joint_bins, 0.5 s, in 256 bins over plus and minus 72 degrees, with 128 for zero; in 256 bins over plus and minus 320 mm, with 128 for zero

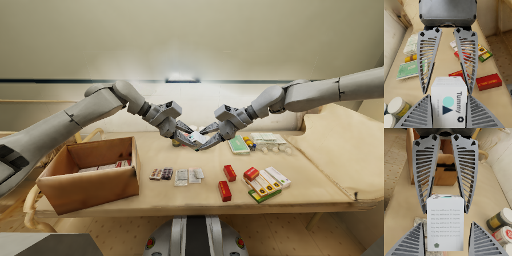R joints 34 -57 -133 -106 55 0 30, 312 -23 255, 26 71 -65, 93 0 37, 74. L joints 36 53 39 -113 -18 33 -63, 304 17 269, 25 -70 -66, -93 0 -36, 56. Base. Camera -243 23 604, 89 0 -45, 0 -100 0

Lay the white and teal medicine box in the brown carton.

134 123 126 126 125 127 136 163 134 134 119 119 121 140 136 115 128 128 128
